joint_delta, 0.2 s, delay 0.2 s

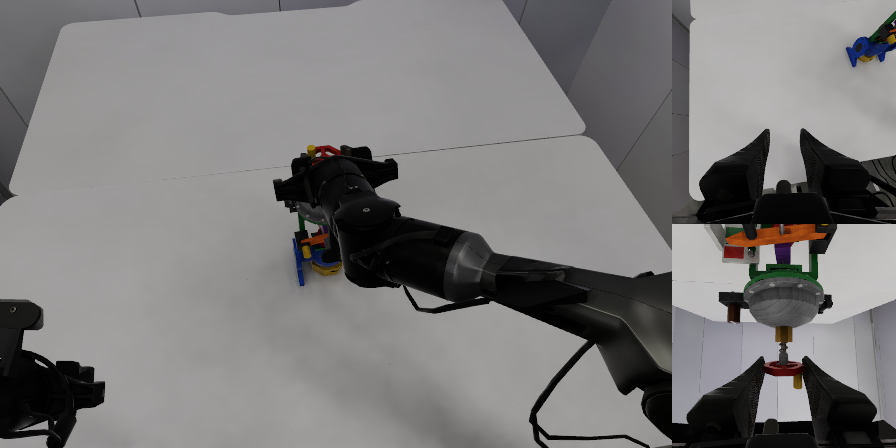R joints 49 112 -87 -76 39 -89, 447 12 250, 90 11 -42, -12 99 0, 44. L joints 11 52 -33 -13 46 25, 220 319 176, 50 -5 -87, -11 -99 0, 36. Camera 14 44 688, 60 -6 -80, -10 -99 0

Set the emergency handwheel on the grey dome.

R501504510486498519456 L500500500500500500501
